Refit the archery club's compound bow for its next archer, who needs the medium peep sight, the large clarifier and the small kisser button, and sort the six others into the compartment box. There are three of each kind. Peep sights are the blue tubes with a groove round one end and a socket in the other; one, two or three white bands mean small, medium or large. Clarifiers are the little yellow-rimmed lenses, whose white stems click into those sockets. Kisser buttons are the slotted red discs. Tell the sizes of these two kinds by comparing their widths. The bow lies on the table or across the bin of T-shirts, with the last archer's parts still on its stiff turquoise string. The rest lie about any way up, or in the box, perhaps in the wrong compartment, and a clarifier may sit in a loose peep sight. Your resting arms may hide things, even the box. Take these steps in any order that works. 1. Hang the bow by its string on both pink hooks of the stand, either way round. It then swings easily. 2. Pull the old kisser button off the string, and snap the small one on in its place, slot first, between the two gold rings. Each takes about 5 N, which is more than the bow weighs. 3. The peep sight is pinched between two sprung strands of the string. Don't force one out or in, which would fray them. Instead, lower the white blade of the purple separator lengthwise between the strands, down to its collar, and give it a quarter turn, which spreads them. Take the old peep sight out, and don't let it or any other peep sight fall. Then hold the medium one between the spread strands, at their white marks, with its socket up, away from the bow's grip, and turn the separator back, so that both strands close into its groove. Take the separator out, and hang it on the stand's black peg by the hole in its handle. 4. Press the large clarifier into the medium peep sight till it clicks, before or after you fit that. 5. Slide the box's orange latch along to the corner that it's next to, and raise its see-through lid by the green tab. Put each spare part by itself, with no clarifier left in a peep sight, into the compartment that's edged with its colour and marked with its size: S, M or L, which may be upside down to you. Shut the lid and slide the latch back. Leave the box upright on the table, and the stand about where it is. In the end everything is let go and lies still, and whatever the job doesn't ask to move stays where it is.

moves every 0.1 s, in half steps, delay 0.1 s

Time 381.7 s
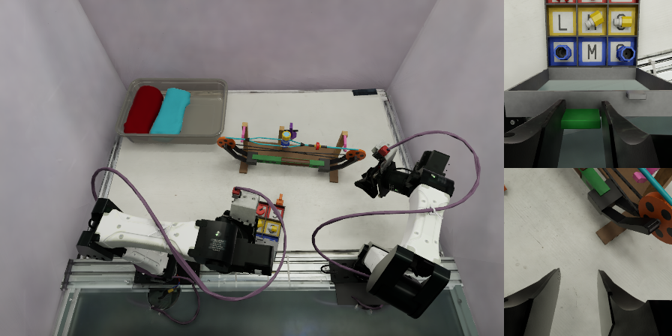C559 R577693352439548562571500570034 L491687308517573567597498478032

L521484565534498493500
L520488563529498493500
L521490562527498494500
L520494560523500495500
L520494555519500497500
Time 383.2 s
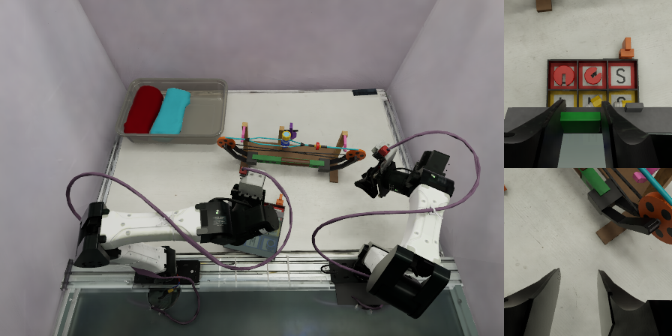C559 R577693352439548562571500570034 L497691334520555581597498477032

L518514552509498495500
L516516547507498496500
L518520549506498497500
L520524552506500497500
L520528552506498497500
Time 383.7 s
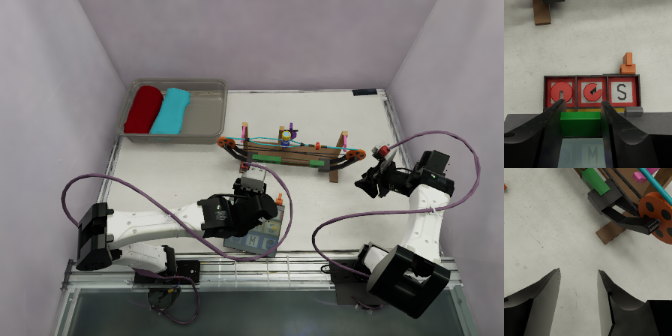C559 R577693352439548562571500570034 L499696341521553582597498477032

L519530550506498497500
L519532548
L521536546
L519542545501500499500
L518546543499500499500
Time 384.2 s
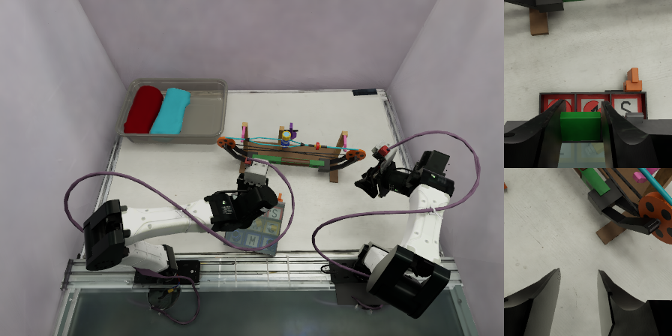C559 R577693352439548562571500570034 L500703349520552583598498478032

L517558539492502500500
L517568536484502501500
L515574535480502502500
L513578529477502505500
L515576522479502503500
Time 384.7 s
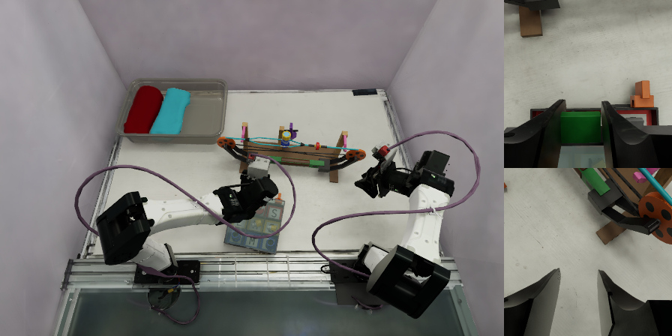C559 R577693352439548562571500570034 L501714356518559578598498479032

L515574516479502503500
L515564511483502502500
L515556508486502502500
L513542505490502501500
L510532505493500501500
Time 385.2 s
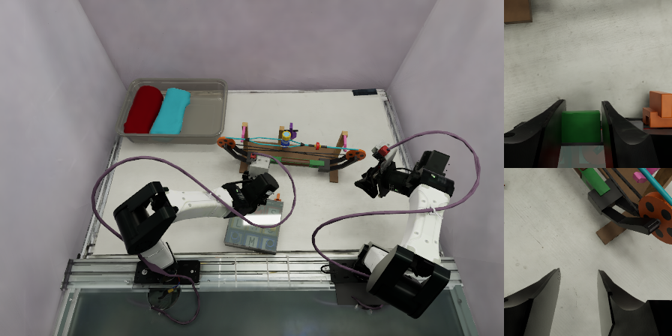C559 R577693352439548562571500570034 L501726358515567572598499480032

L508520503
L508514503
L508510503
L508510503
L508508503
L508508503
L508508503
L508508503
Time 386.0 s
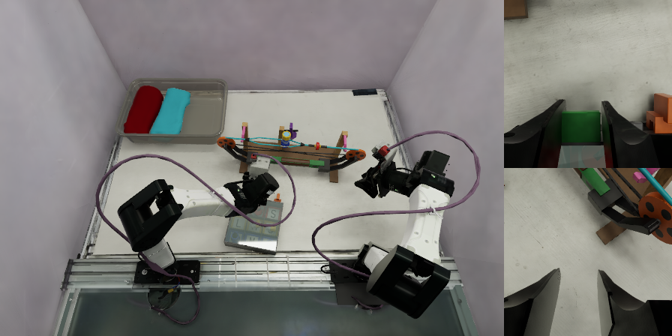C559 R577693352439548562571500570034 L501728358515568571598499480032

L507506502
L506506500
L506506500
L506506500
L507506499
L507506499
L506506497
L504504499
L504506499
L504506499
L504504499
L504504499
L504504499497502500514
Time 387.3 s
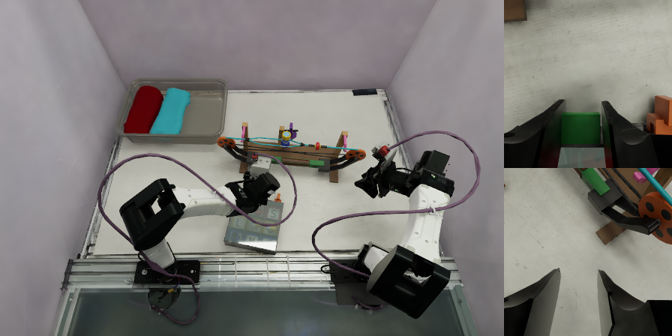C559 R577693352439548562571500570034 L502728359515568572598499480032

L504504499497502500514
L503504497497502500512
L497500494
L496500496
L496500496
L496500496
L496500496
L494500497
L492492488
L490484480496500504500
L488468475
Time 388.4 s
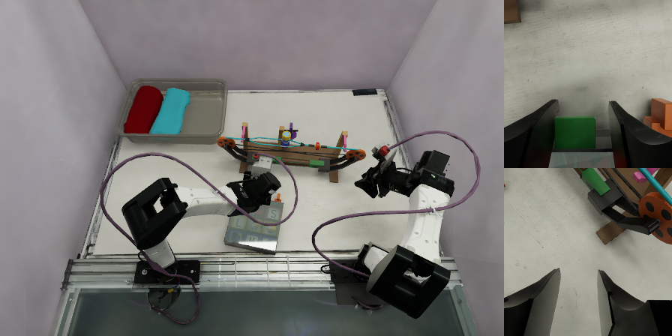C559 R577693352439548562571500570034 L502728358516569571598499480045

L488454473
L494446473
L502440476
L510448488506500495500
L516458499509498492500
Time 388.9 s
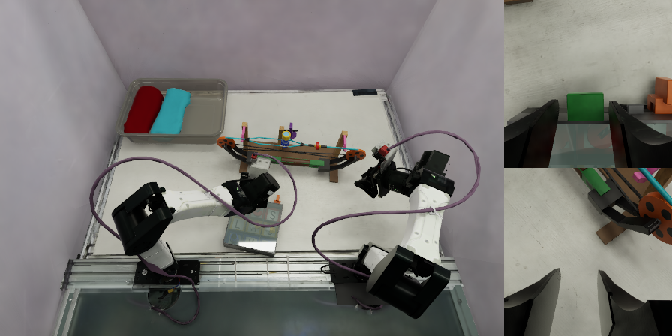C559 R577693352439548562571500570034 L499723353513573567598502478045

L530466503503498492500
L540468502499498493500
L558466498495498494500
L569470499490496495500
L574474498489494497500
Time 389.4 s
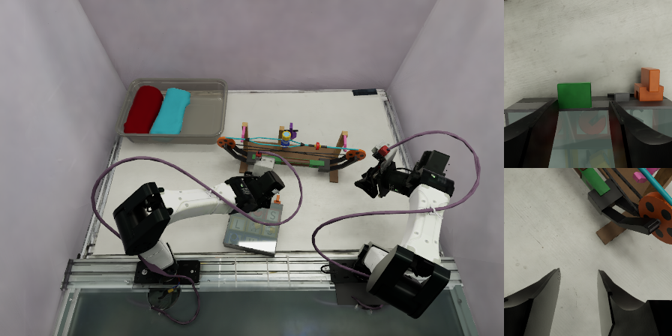C559 R577693352439548562571500570034 L504720351513577563597502477045

L571474497489494497500
L567476496490494495500
L561476496492494497500
L557478500497494494500
L554478505500496492500
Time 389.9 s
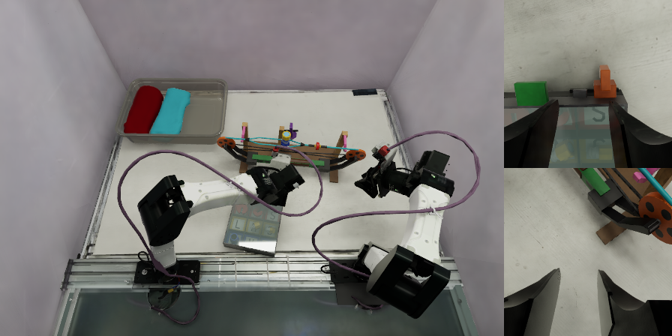C559 R577693352439548562571500570034 L515718349511583554597502477045

L539480507505496490500
L529482511507496490500
L525482512509496489500
L525482512509496489500
L526482514509496489500
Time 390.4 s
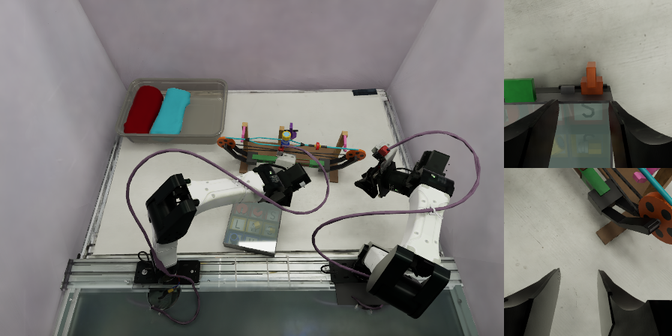C559 R577693352439548562571500570034 L516718348510585552597502477045

L526482514509496489500
L525482515510496491500
L521486514509496492500
L512492513509498495500
L505496512506498497500
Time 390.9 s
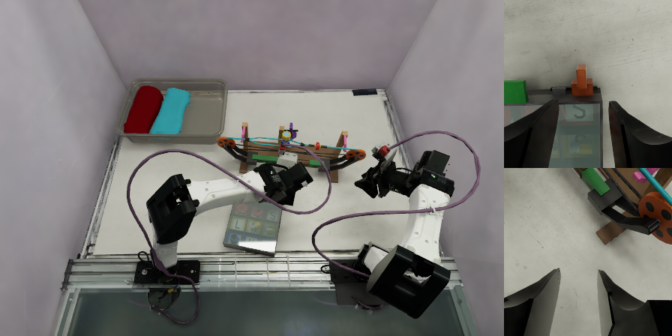C559 R577693352439548562571500570034 L519716349513583554598499478045

L501498510
L498500504
L497502503
hold
hold
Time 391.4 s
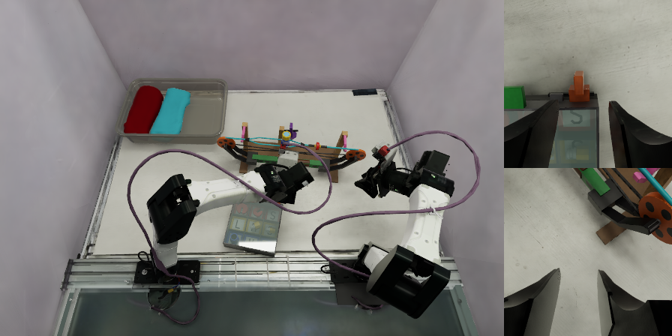C559 R577693352439548562571500570034 L520716350513582556598499479045

hold
L497500500500500500484
L497500500500500500484
L497500500500500500488
hold
hold
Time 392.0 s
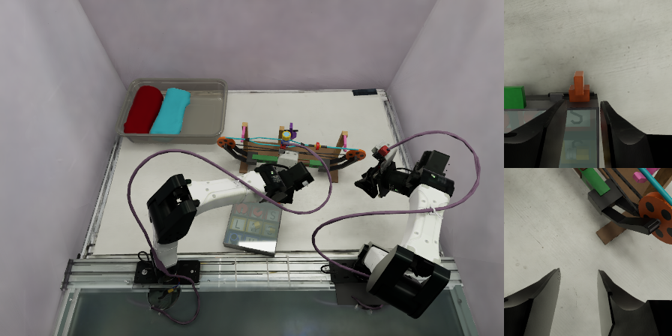C559 R577693352439548562571500570034 L520716350513582556598498479030

hold
L498508504500498500500
L500516511501496499500
L498530515
L495544515500494500500
L489556515500494503500
L485560514498494504500
L488554511
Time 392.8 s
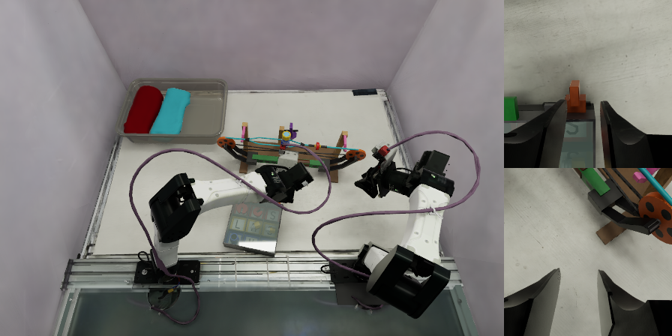C559 R577693352439548562571500570034 L521720352514581557598497480030

L491548511498498504500
L490542509
L487540507497500506500
L483532502497500506500
L484524501497500506500
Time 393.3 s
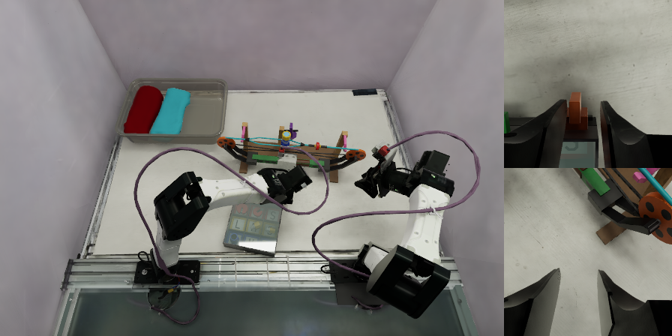C559 R577693352439548562571500570034 L521725354513581557598497482030

L486520499
L485520498497500506500
L485520498497500506500
L485520498497500506500
L486518497497500506500
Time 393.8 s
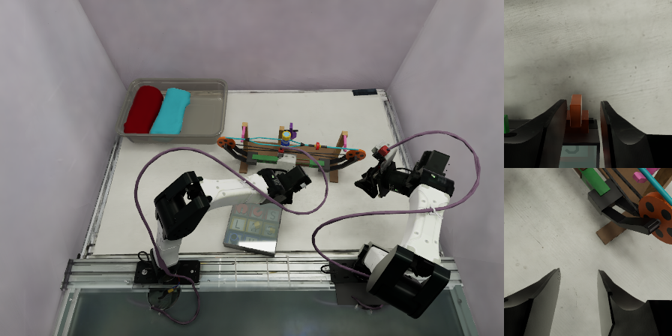C559 R577693352439548562571500570034 L520726354513581557598498482030

L492512497
L496506498
hold
hold
L497498500500502500487
